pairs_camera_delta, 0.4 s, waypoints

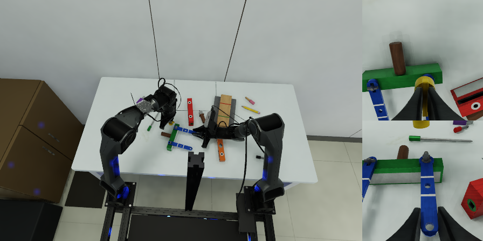R 71 60 1078, -85 1 53, 29 -83 48, 18. L -55 -2 1029, 4 46 89, 37 -83 41, 5. Camera 1016, -1 -49 -87

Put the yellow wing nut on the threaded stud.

R: position x=+0 y=+0 z=+0 rotation rx=+0.0 ry=+0.0 rz=+0.0 grip=-18 | L: position x=+23 y=+4 z=+5 rotation rx=-1.5 ry=-3.3 rz=-2.4 grip=-5
